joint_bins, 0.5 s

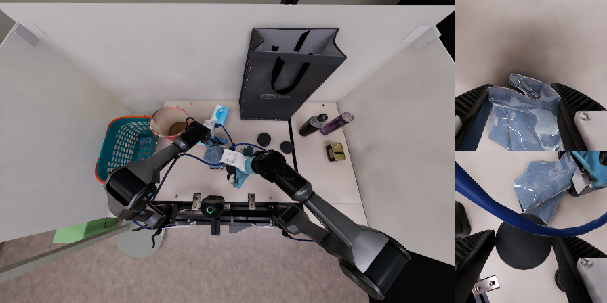R joints 39 78 -58 14 55 -36, 205 -51 132, 12 37 -92, 94 -34 -1, 73. L joints -34 111 -79 -2 52 -28, 340 50 29, 13 -13 -98, -10 -99 12, 71. Camera 110 -25 690, 28 0 -96, 1 -100 0

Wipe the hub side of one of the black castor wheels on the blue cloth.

128 128 128 128 128 128 149 122 115 149 126 121 143 136
